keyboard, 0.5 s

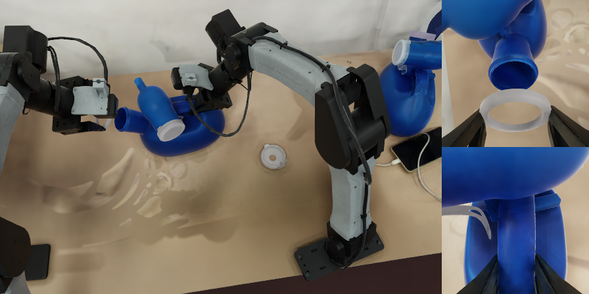R -49 684 421, -64 74 -18, -30 -2 95, 31. L -239 631 363, 43 87 24, 3 25 -97, 56. Camera 803, 2 91 42, 100 -3 0

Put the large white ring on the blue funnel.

R> w1 x31 L> d8 f11 w5 i1 l1 x3
